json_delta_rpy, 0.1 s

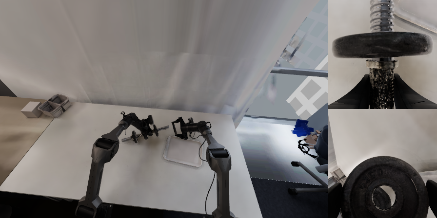R 540 -76 82, 30 73 -61, -59 -36 -72, 93. L 495 101 71, 14 -52 -84, -95 -30 2, 25. Camera -71 -23 942, 68 4 -73, 9 -100 2

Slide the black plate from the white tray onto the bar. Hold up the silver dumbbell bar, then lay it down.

{"right": {"rotation": {"roll": 0.3, "pitch": 0.1, "yaw": 0.1}, "grip": 0.52}, "left": {"rotation": {"roll": -0.2, "pitch": -0.1, "yaw": 0.0}, "grip": 0.00}}
